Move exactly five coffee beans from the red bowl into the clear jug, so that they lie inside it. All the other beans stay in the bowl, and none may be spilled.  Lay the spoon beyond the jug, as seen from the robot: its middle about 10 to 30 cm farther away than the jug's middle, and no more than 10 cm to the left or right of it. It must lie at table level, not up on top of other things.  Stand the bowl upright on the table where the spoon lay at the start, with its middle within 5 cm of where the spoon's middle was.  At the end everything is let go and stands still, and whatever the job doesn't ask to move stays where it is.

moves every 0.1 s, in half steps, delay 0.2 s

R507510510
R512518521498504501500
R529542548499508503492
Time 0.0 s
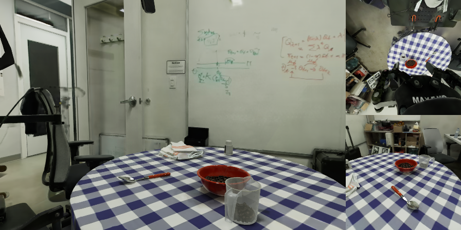C505 R502471336515598515423502564088e387417270

R546562573497512504492
R561586601497516508485
R570602620496518511492
R579610629496520511485
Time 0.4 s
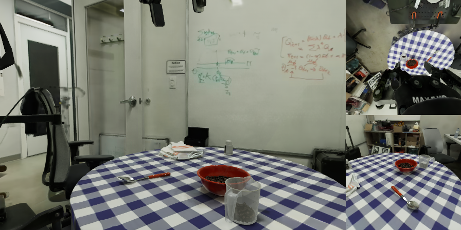C505 R507478343515598513426502567079e393412275

R584612631494522512492
R588608633494524512485
R590606634494524510493
R593606635494524510486
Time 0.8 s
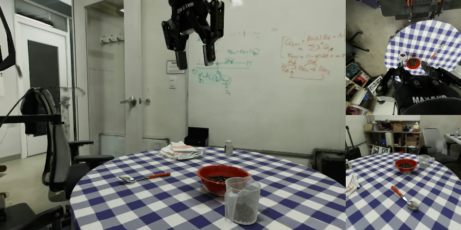C505 R516495360511599510433500574062e411403289

R593608635495522509492
R594608637496522511485
R594610637495522509492
R594610637495524509485
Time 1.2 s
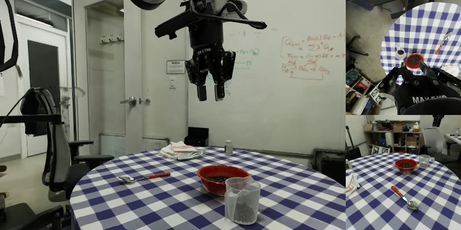C505 R527511378508600506441500581046e432401310

R595610639495524509492
R594612637495524509480
R593614635495522509487
R581620619496520506489
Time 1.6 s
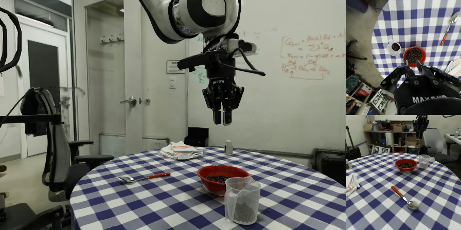C505 R539527396504600503450499586030e450408330

R568626601496518506500
R550626573496514506500
R536622554498510505500
R526596536499506503500
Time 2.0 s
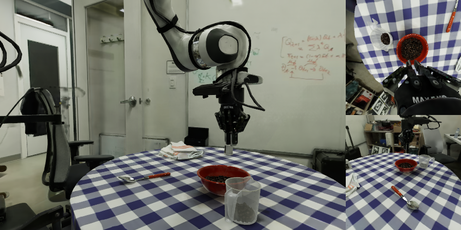C505 R548545410501600500457500590019e463422345

R519574526
R513540518
R510514515
R508500512504504498500
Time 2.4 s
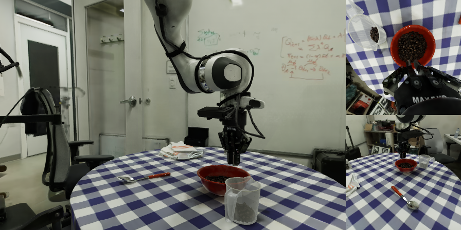C505 R550560413499600499457501590019e469431352

R505494511504504498500
R504496509504504500500
R502496508
R501498506
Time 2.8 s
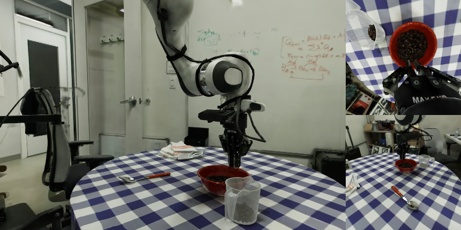C505 R551560414500600499458501591019e470432352

R502498504
hold
hold
hold
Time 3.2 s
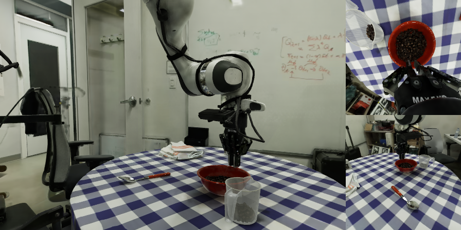C505 R551559415500600500459500591019e470432352

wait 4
R495518498
R490534498
R487558495
R486576493
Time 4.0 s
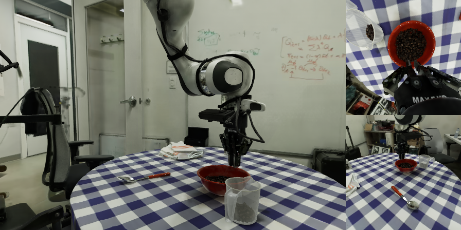C505 R551560415500600501459499591019e470433353

R488574493
R492564493
R496538495
R498518496
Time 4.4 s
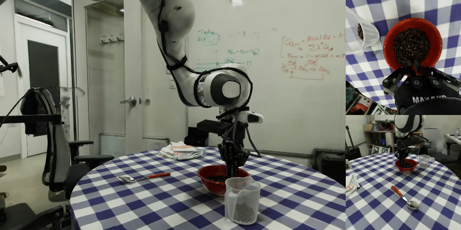C505 R550571415499600501459499591019e472437354

R499506498
R499506498
R499506498
R499506498
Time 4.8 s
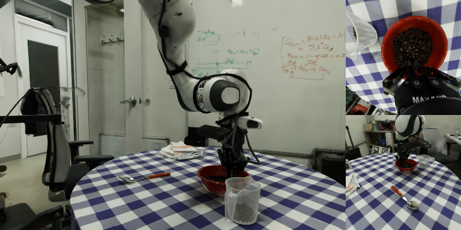C505 R549573414500600501459499591019e472438355

R499506498
R499506498
R499506498
R499506498
R499506498
R499504498
R499504498
R499504498500500500482
R499502498500500500482
R499502498500500500484
R498504496498500501495
R496492495
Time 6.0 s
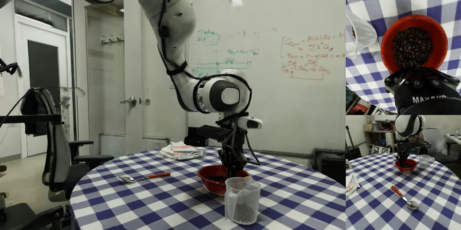C505 R550572415500600501459499591004e472438355

R496482495
R497450495
R497420495
R494372474498504501497
R488334452496508502497
R479338399496518502497
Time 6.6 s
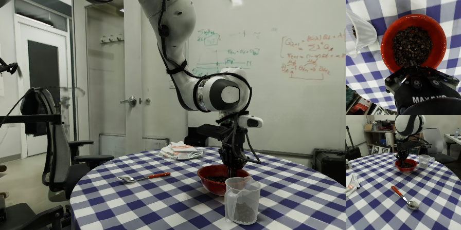C505 R551568415501600502460498591004e471435353

R467360356495528504497
R457406321495536504497
R449442305495540504497
R449488323497536504497
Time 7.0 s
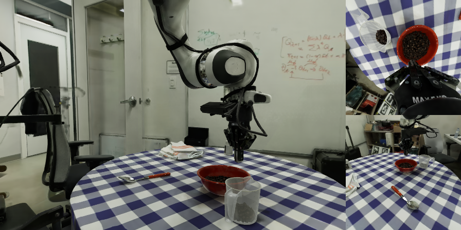C505 R552551401501600502469499595004e466424345

R452522348501534502497
R461552403500524500497
R471568448500516500497
R482558484502508499497
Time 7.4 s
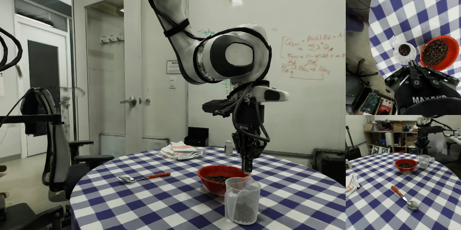C505 R548555375500600500485500599004e463417338

R493548503
R500522509
R504502509
R506486508
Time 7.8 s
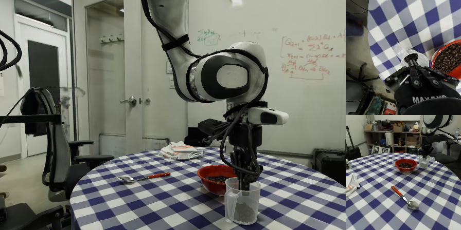C505 R545566372500600500488500599004e466419338

R506480508
R506480508
R506480508
R504480509
R501482506
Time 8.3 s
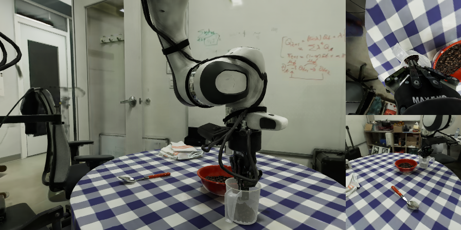C505 R545566373500600500489500599004e466420339

R496488502
R495492498
R492498497
R491500495
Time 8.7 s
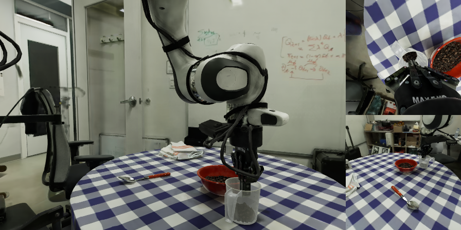C505 R546564374501600501488499599004e466420339

R494502496
R495500498
hold
hold
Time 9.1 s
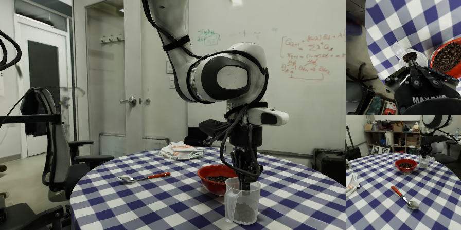C505 R546564373500600501488499599004e466419338

hold
R499500498500500500515
R499500498500500500515
R499500498500500500514
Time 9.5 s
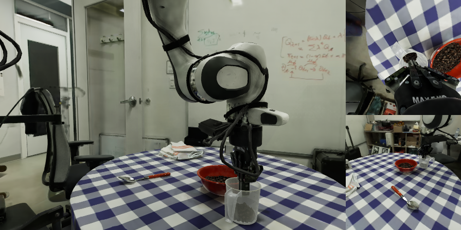C505 R545564373500600501488499599004e466419338

R500498500
R500482500
R503468501
R503428505
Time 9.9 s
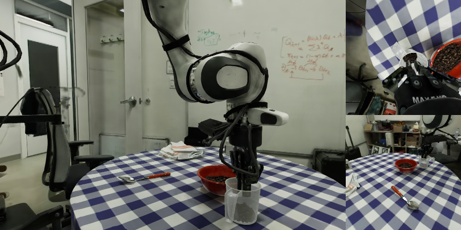C505 R545564373500600501488499599019e465419338

R505396506497502499500
R496398553497520499500
R487412599496538497500
R478460636495550498500
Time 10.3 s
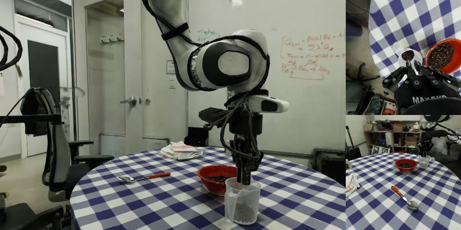C505 R545552375499600503490497600019e461415336

R475504653492554497500
R489560621490544498500
R504602587490534498500
R519608544492522497500
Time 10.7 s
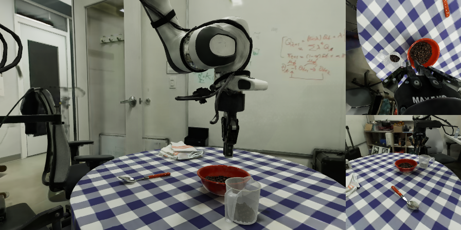C505 R538546396499600504514496599019e457415339

R529600524496514495500
R533568518497510493500
R528538518499508494500
R526518518499506494500
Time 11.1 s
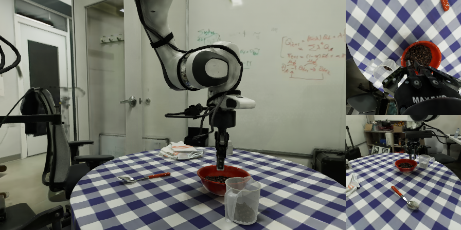C505 R537559400497600500521500598019e460420346

R524510517501504493500
R522512514499504494500
R519514513499504494500
R516514510500504496500
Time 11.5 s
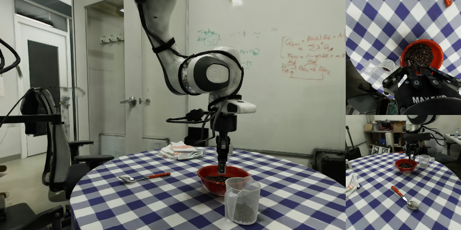C505 R538559401498600501522500598019e462422348

R512514507
R506508504
R504504503
hold
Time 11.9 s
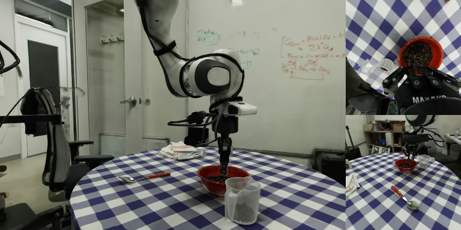C505 R541561402500600501523499597019e462424349

R500496500
R499496498
R498496496
R496498497
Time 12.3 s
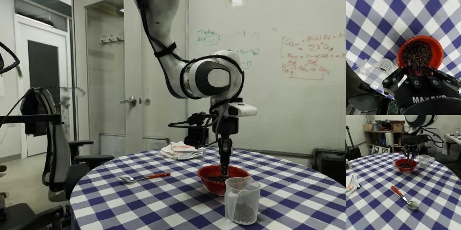C505 R541561402500600501523499597019e463424350

R496498497
R496498497
R496498497
R496498497
R490512498
R487526500
R482546500
R484564503
R488566503
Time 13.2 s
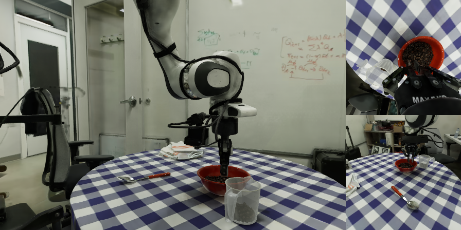C505 R540563402500600500523500597019e463425351

R494562505
R498542505
R501524506
R500514504
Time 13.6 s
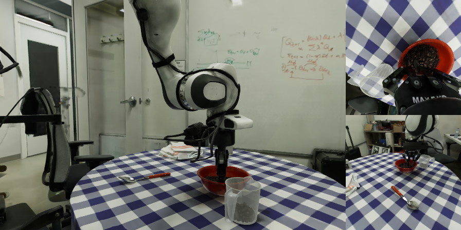C505 R538571402500600500524500597019e464428353

R500512504
R499512503
R501510502
R500508500
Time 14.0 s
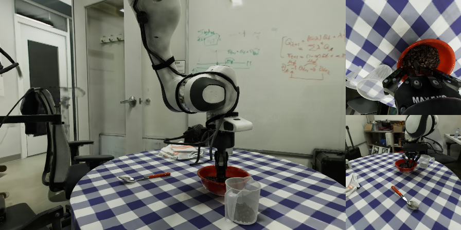C505 R538572402501600500524500597019e465429353

R501506497
R501504497
R501504497
R501504497
